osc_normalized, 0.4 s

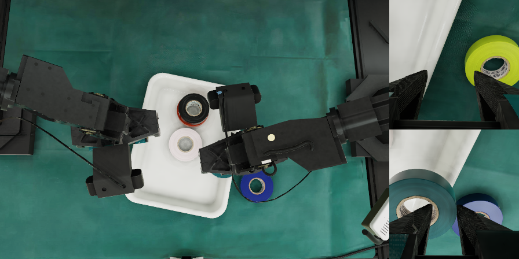R -101 -99 82, -1 -1 -100, 15 -99 1, 22. L -52 127 78, 0 -1 -100, -16 99 -1, 43. Camera -137 3 676, 16 -3 -99, 1 -100 3

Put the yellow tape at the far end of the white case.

[0.138, 0.216, -0.036, -0.006, -0.006, 0.003, 0.70, 0.044, 0.268, -0.046, 0.019, -0.003, -0.001, -0.29]
